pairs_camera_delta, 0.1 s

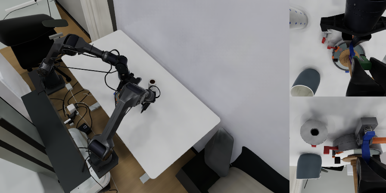R -98 15 1224, -60 5 80, -55 70 -45, 9. L -108 -44 1140, 6 59 81, -54 70 -47, 21. Camera 1095, 0 -55 -84

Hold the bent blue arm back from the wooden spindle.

R: position x=+5 y=+2 z=-5 rotation rx=+5.0 ry=-6.2 rz=+3.4 grip=-9 | L: position x=+0 y=+0 z=+0 grip=-21
